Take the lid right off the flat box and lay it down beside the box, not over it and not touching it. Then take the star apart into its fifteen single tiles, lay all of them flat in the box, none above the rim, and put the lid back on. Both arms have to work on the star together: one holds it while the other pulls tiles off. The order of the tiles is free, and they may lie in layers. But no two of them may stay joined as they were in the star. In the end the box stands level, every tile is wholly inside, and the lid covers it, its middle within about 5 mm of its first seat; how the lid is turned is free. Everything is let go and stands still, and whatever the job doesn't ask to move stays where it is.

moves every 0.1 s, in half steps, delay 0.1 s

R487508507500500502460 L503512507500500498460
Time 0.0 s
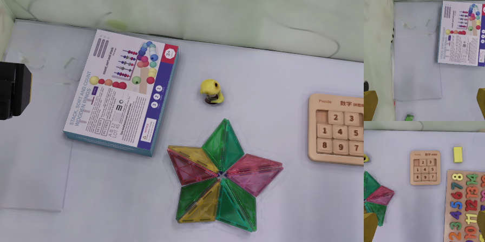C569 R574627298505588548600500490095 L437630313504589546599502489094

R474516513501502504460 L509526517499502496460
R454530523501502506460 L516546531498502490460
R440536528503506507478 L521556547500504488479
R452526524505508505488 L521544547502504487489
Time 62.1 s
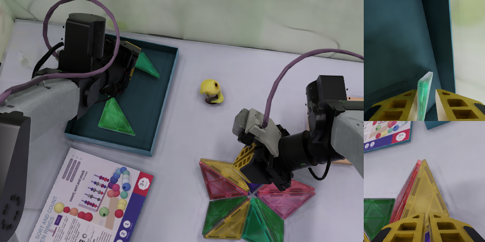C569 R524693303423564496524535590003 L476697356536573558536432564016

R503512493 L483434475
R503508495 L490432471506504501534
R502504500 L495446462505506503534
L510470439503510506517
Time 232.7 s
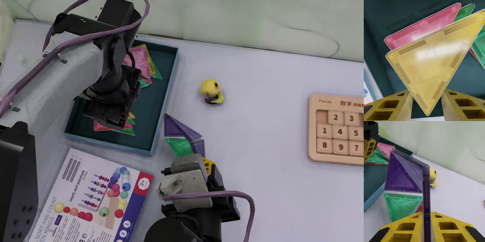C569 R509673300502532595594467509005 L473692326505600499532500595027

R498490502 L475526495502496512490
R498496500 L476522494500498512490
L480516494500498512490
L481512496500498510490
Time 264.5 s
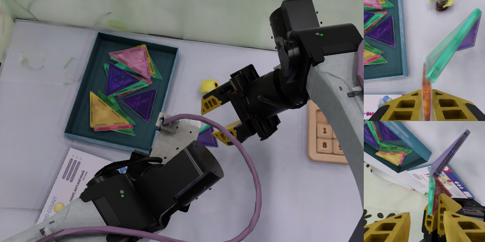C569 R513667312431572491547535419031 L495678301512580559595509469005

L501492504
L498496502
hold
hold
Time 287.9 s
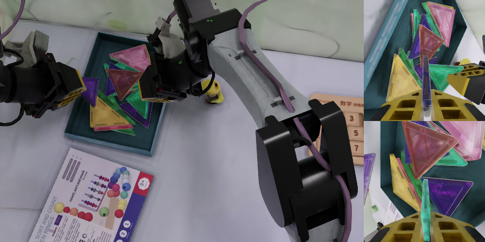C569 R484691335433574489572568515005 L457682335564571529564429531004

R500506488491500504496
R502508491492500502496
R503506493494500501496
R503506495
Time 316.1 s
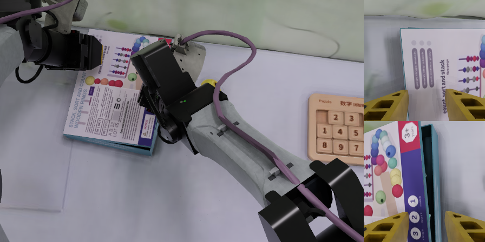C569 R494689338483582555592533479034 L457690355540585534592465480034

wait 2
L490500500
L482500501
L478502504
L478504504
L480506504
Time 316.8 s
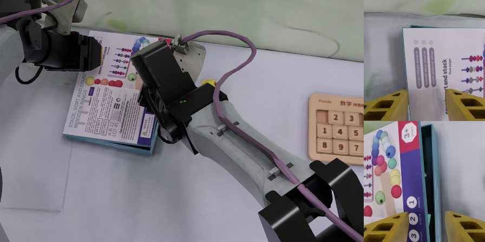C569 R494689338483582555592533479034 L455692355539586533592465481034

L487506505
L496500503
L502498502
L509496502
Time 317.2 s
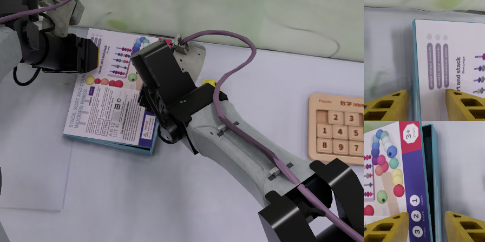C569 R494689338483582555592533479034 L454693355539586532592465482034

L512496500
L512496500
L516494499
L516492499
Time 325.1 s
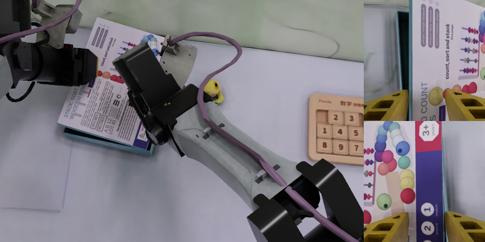C569 R491688336489581558592530476034 L456683345541583539591466476034

R446444433508492521500 L507502409488508490500
R448448431509494523500 L506506407488510490500
R449452426509494523500 L507508401488510490500
R448454422509496523500 L506508397488512488500
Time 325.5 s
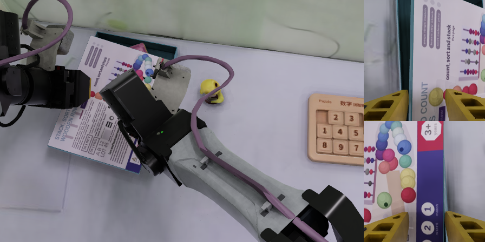C569 R488687323488581557593530477034 L454682332540583538592467477034

R450454420507496523500 L506508393488510488500
R449454418507498523500 L507506391487512486500
R453456417507500523500 L509506388487512486500
R455458417507500523500 L510506386485512487500
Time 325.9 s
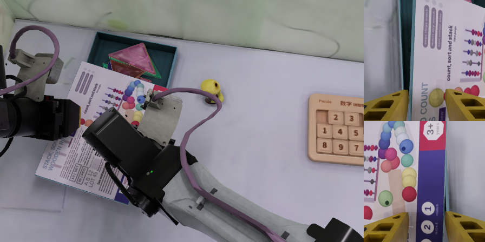C569 R484686311487582556593530478034 L450682321539584538592468478034

R458462419505500524500 L512508384485512485500
R460464420505502524500 L512508384483512485500
R460464422505504524500 L514510385482512483500
R463466424504504522500 L515510387482512483500
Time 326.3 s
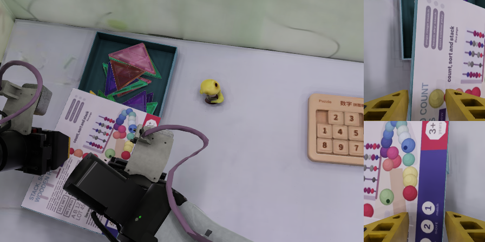C569 R481685297485582556593531478034 L447681308538584539592469478034

R466476429504504522500 L519520388482510481500
R469488435504506522500 L522530392482510481500
R473506444504506520500 L523546400480512480500
R472518450504506520500 L523558408480512480500
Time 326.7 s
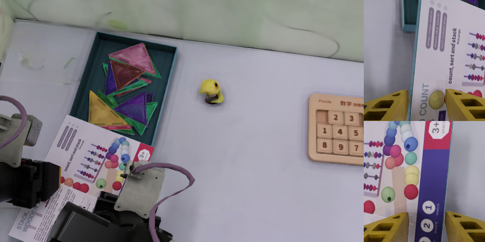C569 R477686284484582555592532478034 L444683296537585539593470478034

R473526468504506520500 L526562424482512481500
R472534481506506521500 L528562435486510482500
R471530498506506519500 L528546454491508483500
R469520506508506521500 L528536468493508483500
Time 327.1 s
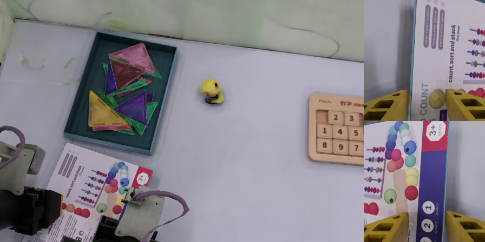C569 R478693277485583554592531477034 L444693287539586533592467478034

R469508510508504521500 L526526477495506483500
R473506509508502519500 L526524479493506483500
R481506506505502515500 L524522479493504485500
R487506505504502511500 L521516482493504485500
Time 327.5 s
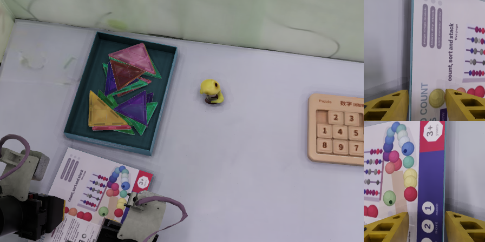C569 R478698277486583555591532475034 L444698287538586534592469476034

R494504503504502509500 L515512485493502487500
R502506502505500505500 L511510486494502489500
R510506500504500501500 L508508488494502491500
R516508501502500498500 L503506493495502493500
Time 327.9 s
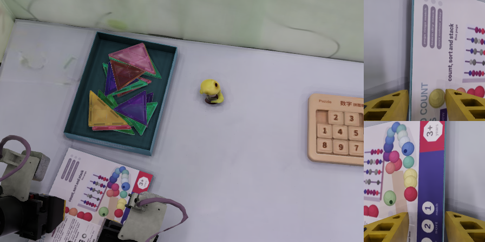C569 R477699277485582555591534475034 L444699287539586535592468476034

R522504498 L495504497495502493500
R526502497 L488500502495502495500
R522482498 L487480505
R516462501 L491462506
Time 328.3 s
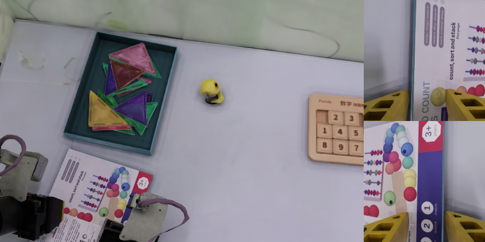C569 R478700277484582555591534475034 L443700287540586533591466477034

R518444500 L500448498
R519432502 L508442486497502494500
R523450502 L511458482493502493500
R524472499501500494500 L510478480491502494500
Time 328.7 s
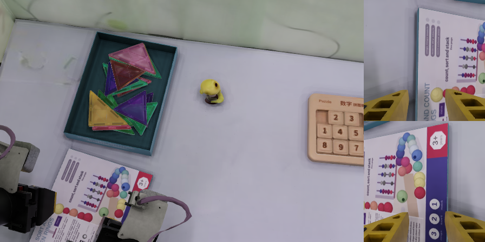C569 R477692277482581556590537475034 L441691290539585536592469475034

R524490497500500492500 L509496482490502492500
R522494498500500492500 L507500484491502494500
R520492500501500494500 L504498489493502495500
R519492502 L502498491495502495500
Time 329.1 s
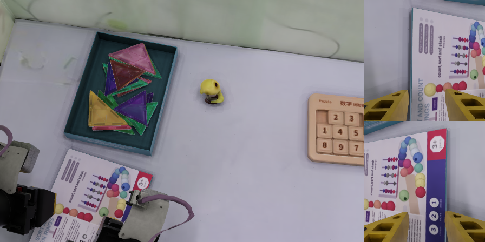C569 R479692276484582555591534475034 L442690288540585534591467476034

R515490501 L501498494
R511492502
R508498500
R506502501
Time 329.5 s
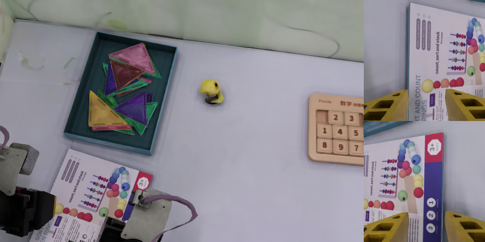C569 R480690276485582556591534475034 L442690287542585532590465475034

R504504501
R504504501
R502504500
R502504500
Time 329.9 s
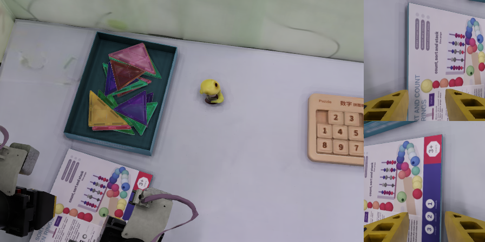C569 R480690277485582556591533475034 L442690287542585532590465475034

R502504498
R502504498
hold
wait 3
L497500515497500505512
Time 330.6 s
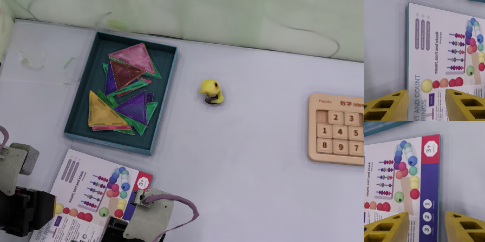C569 R481691276486582556591533475034 L442690287542585532590465475034

L491500528495500507512
L486500556492500514506
L482500573490500520500
L484502587489498525500
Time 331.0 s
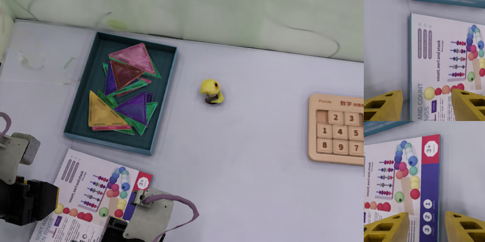C569 R481691276486582556591533475034 L442689292542586529590465474046

L485502591487496529500
L488502584487494529500
L494502583487492529500
L500502582487492529500
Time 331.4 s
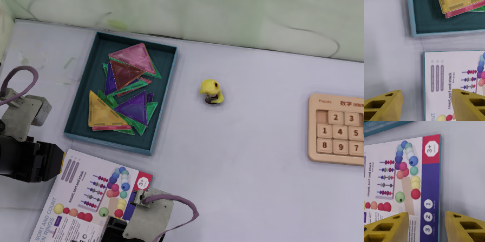C569 R480691276485582556591533475034 L442688307534591522592472472046

L505502580485492529500
L515502577485494529500
L524502569483494530500
L528504560481494530500
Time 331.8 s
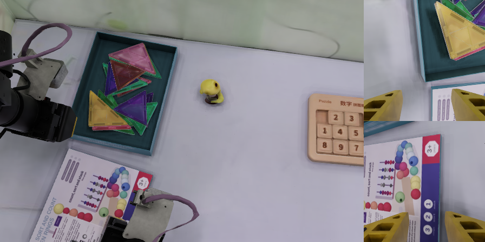C569 R480691276485582556591533475034 L447687324523596517594482472046

L535506554480492532500
L538506548480492532500
L541506543480492532500
L545508534480494532500
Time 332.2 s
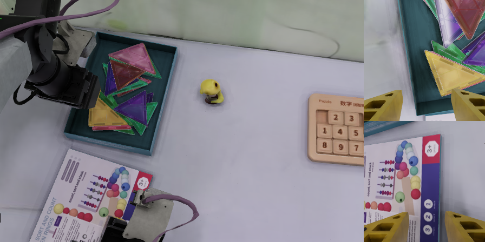C569 R480691276485582556591533475034 L455686335514598511595490472046

L544510526480494532500
L540510515481494530500
L518510499484492523500
L509512492486492523500
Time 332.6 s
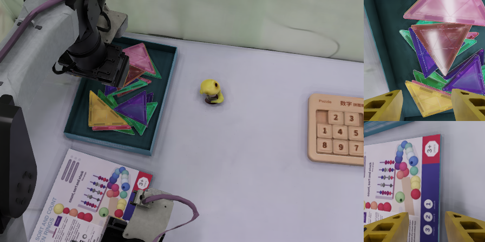C569 R480691276485582556591533475034 L465686343505600506596497471046

L509514492486494523500
L512514500488496523500
L516516497490498520500
L511514492491498518500
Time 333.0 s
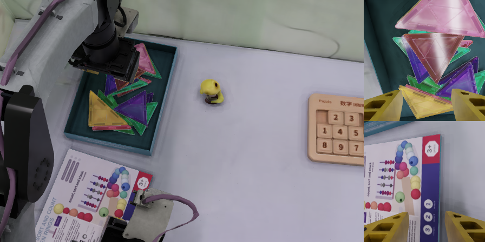C569 R480691276485582556591533475034 L469687345500600502596500472046

L500512490493496516500
L497514493493496516500
L499518494493496516500
L503522495493498518500
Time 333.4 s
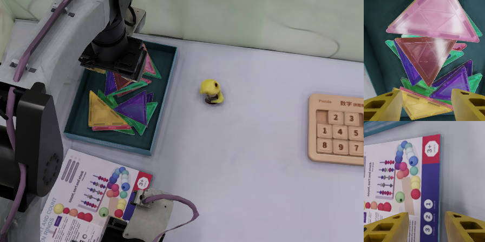C569 R480691276485582556591533475034 L471687345498600500596502473046

L507524493493500518500
L502518491495500515500
L497514493497498515500
L491510494496498513500
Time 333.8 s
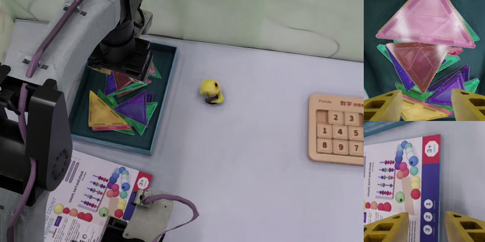C569 R480691276485582556591533475034 L473689345496600498596503472046

L491510494496498513500
L491510494496498513500
L490512492496498513500
L493510493498498511500
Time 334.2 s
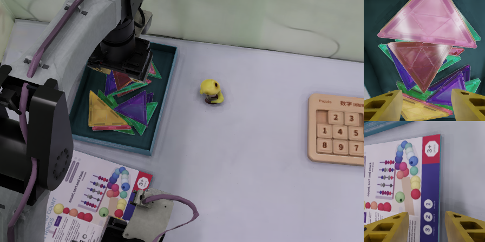C569 R480691276485582556591533475034 L473689345494600498596505473046

L495506495500500508500
L497502496
L497502496
L497502496
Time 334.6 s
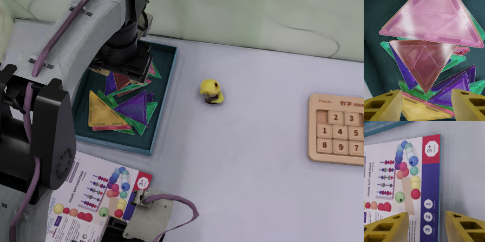C569 R480691276485582556591533475034 L472690345490599498596509473046

L499502496
L499504496
L499504496
hold
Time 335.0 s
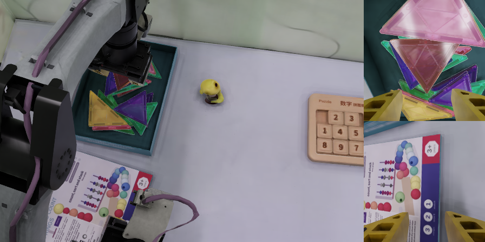C569 R480691276485582556591533475034 L472691344489599497596509473046

hold
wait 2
L498508500501500496500
L496516499503502493500
L496516499503502493500
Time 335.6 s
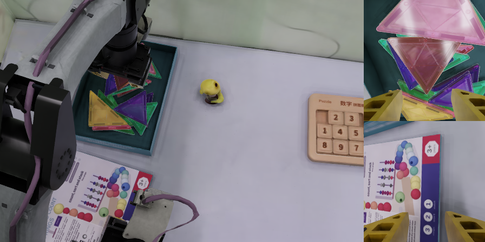C569 R480691276485582556591533475034 L471692343489599496596509473046

L501506506507502493500
L503496516509502492500
L503496516509502492500
L500496512507502495500
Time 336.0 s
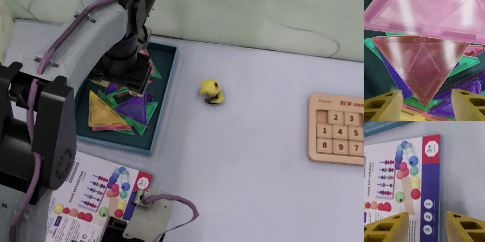C569 R480691276485582556591533475034 L471697342489599495596509472046

L502498510507502495500
L502498510505500495500
L502494510505500495500
L502490510505500495500
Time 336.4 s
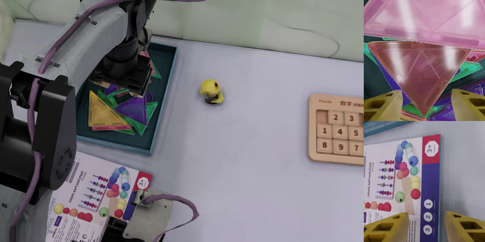C569 R480691276485582556591533475034 L471699343489599496596509472046

L502490508505500495500
L501490506503500495500
L499488506
L501486506503502495500
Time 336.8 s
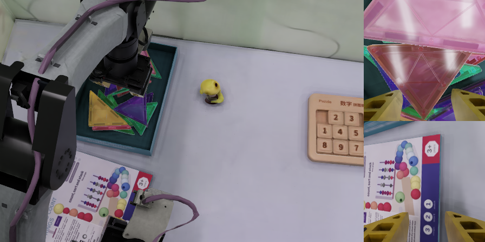C569 R480691276485582556591533475034 L471699343490599496596509472046

L501488506
L499488506
L499488506
L499488506
